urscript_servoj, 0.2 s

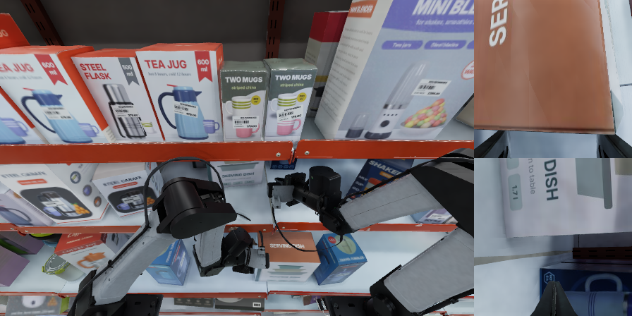R joints 25 92 22 50 -6 -80, 352 -129 423, 80 49 -34, 39 -1 92, 0. L joints -61 142 40 56 0 39, 196 -46 189, 34 -61 -71, -90 2 -44, 60. Camera -76 12 883, 77 1 -64, 1 -100 -1
servoj([0.4328, 1.6007, 0.3826, 0.8732, -0.1089, -1.4031]) # right
rq_move(255) # right
servoj([-1.0640, 2.4723, 0.7043, 0.9727, -0.0003, 0.6831]) # left
rq_move(99) # left

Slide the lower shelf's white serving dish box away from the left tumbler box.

servoj([-1.1207, 2.5210, 0.8350, 0.9235, 0.0230, 0.6402]) # left
